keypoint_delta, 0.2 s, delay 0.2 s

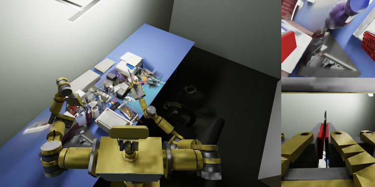R -71 1000 869, -38 -22 90, 90 -30 31, 3. L -468 1086 601, 0 100 1, 100 0 0, 83. Camera 1312, 1 82 57, 100 -1 0

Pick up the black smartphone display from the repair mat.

R492494495509500503501504500 L500500500500500500500500500
